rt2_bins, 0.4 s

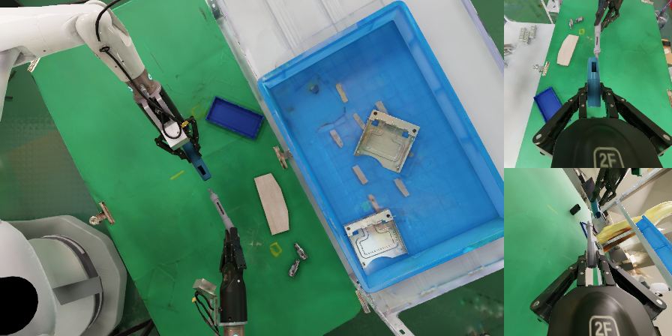R 402 -105 118, 35 90 -25, 57 0 82, 20. L 395 133 152, 9 -66 -75, -99 -14 1, 29. Camera 500 -25 1256, 3 5 -100, 91 -41 0

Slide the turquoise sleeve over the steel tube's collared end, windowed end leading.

0 128 128 128 128 128 128 255 125 125 115 130 129 121 255
